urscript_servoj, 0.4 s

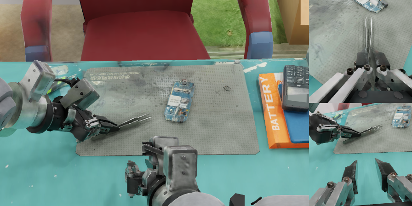R joints 23 56 -74 107 113 6 56, 605 17 61, 79 26 -55, 21 -96 -16, 30. L joints 145 68 -76 -52 -97 0 36, 729 65 16, 38 -67 -63, -87 -50 0, 7. Camera -1 1 844, 69 -1 -72, -1 -100 0
servoj([0.4070, 0.9754, -1.2971, 1.8744, 1.9703, 0.1108, 0.9738]) # right
rq_move(168) # right
servoj([2.5390, 1.1784, -1.3257, -0.8994, -1.6932, -0.0018, 0.6299]) # left
rq_move(233) # left

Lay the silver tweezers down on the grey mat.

servoj([2.5623, 1.1801, -1.3276, -0.8773, -1.6919, -0.0192, 0.6363]) # left
rq_move(236) # left
